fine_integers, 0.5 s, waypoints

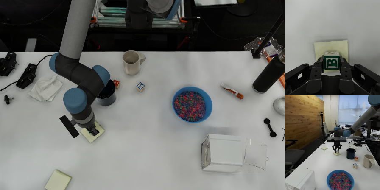R 605 -203 39, 0 0 -100, -77 -64 0, 28. Camera 964 19 1060, -45 0 -89, 0 100 0
60500,-20299,3881,-28430,13305,-5,2755

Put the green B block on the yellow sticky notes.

60455,-20274,3908,-28423,13318,0,5234
